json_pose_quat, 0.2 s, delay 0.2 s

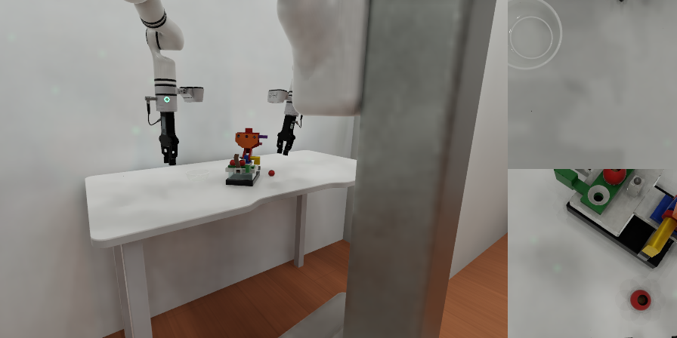R 306 -109 97, 4 22 -98, 98 -17 0, 35. L 316 327 114, -1 2 -100, -100 -5 1, 30. Camera -428 576 273, 78 -58 -24, -60 -80 0
{"right": {"position": [0.306, -0.109, 0.097], "rotation": [0.071, -0.761, -0.639, -0.086], "gripper": 0.035}, "left": {"position": [0.316, 0.327, 0.114], "rotation": [0.005, -0.723, 0.691, 0.010], "gripper": 0.030}}

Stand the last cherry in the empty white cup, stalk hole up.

{"right": {"position": [0.316, -0.110, 0.090], "rotation": [0.069, -0.757, -0.644, -0.079], "gripper": 0.036}}
